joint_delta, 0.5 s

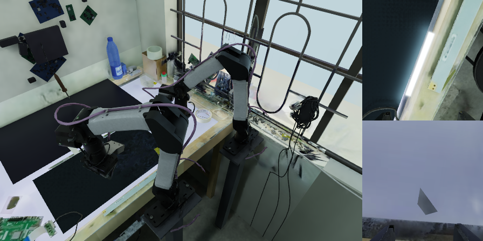R joints 28 100 57 -42 0 21, 265 -77 44, 6 3 -100, 13 -99 -2, 36. L joints 34 81 64 -73 0 104, 189 351 157, -1 0 -100, -94 -34 1, 39. Camera -330 493 856, 52 -51 -69, -70 -72 0

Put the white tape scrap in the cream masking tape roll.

R499572505530500499501 L500500500500500500501
